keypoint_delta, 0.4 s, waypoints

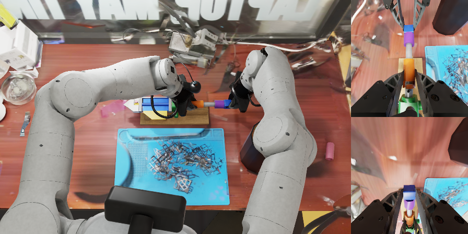R 195 1039 529, -27 96 0, 1 0 -100, 26. L 69 1036 526, 48 88 7, 2 6 -100, 26. Camera 1121, 0 91 42, 100 0 0

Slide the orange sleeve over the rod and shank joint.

R499500500499500474499500526 L504503489498497550500495498
